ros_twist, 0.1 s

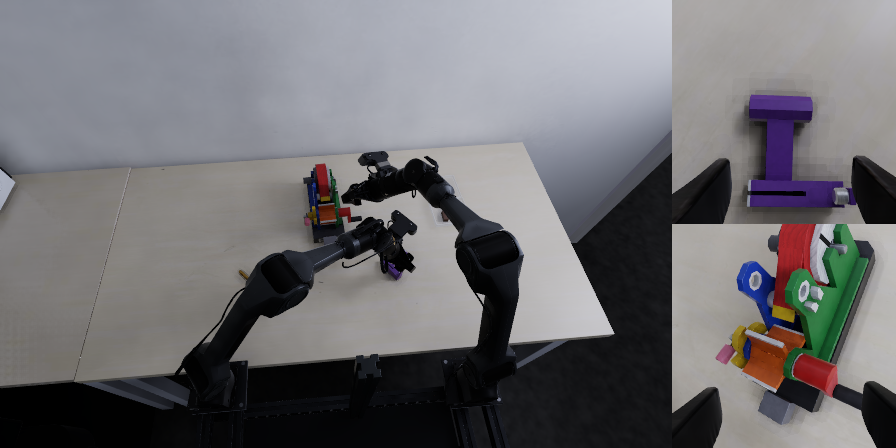R 444 -42 181, 30 61 -74, 49 -76 -42, 78. L 324 -150 61, 22 -37 -90, -77 -63 7, 69. Camera -173 20 1005, 54 0 -84, -2 -100 -1

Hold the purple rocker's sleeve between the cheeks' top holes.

right_twist: {linear: {x: 0.000, y: 0.000, z: 0.000}, angular: {x: 0.00, y: 0.00, z: 0.00}}
right_gripper: {position: 0.077}
left_twist: {linear: {x: 0.024, y: -0.030, z: -0.062}, angular: {x: -0.01, y: -0.02, z: -0.01}}
left_gripper: {position: 0.070}
